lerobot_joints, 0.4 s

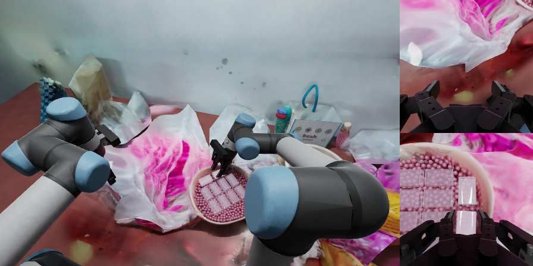R joints -182 -79 113 -111 -69 -122, 462 -104 125, -20 36 -91, 88 47 0, 37. L joints -205 -117 115 -88 -91 18, 326 301 319, -1 -2 -100, -69 -72 2, 85. Camera -72 -16 931, 69 -1 -72, -2 -100 0
{"right_j1.pos": -181.7, "right_j2.pos": -78.6, "right_j3.pos": 112.6, "right_j4.pos": -111.5, "right_j5.pos": -69.4, "right_j6.pos": -122.0, "right_grip.pos": 44, "left_j1.pos": -205.1, "left_j2.pos": -116.9, "left_j3.pos": 115.3, "left_j4.pos": -88.4, "left_j5.pos": -91.0, "left_j6.pos": 18.4, "left_grip.pos": 100}

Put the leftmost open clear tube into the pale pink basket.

{"right_j1.pos": -181.6, "right_j2.pos": -79.9, "right_j3.pos": 111.4, "right_j4.pos": -109.1, "right_j5.pos": -69.5, "right_j6.pos": -121.9, "right_grip.pos": 58, "left_j1.pos": -205.1, "left_j2.pos": -116.9, "left_j3.pos": 115.3, "left_j4.pos": -88.4, "left_j5.pos": -91.0, "left_j6.pos": 18.4, "left_grip.pos": 100}
